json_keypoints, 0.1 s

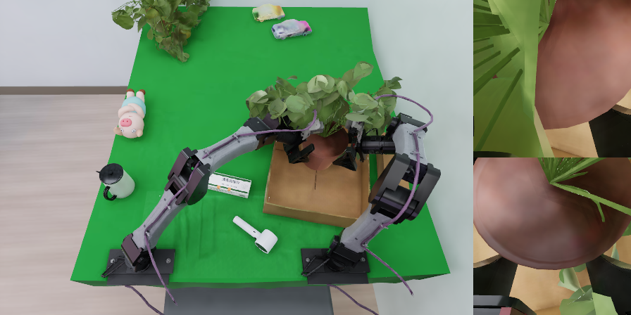R 329 -342 137, 34 77 -53, 91 -40 0, 87. L 349 -230 123, 5 -85 -53, -100 -7 2, 87. Camera -168 14 974, 49 -1 -87, -1 -100 1
{"right": {"points": [288.5, -434.6, 201.3, 280.3, -320.2, 137.2, 378.2, -363.4, 136.9]}, "left": {"points": [343.0, -128.3, 186.6, 295.7, -234.1, 124.6, 402.4, -226.3, 122.3]}}

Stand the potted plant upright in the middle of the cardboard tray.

{"right": {"points": [292.3, -417.1, 178.9, 288.9, -292.9, 136.3, 386.8, -336.2, 136.6]}, "left": {"points": [321.2, -151.2, 192.9, 266.7, -257.3, 137.7, 373.7, -258.9, 138.9]}}
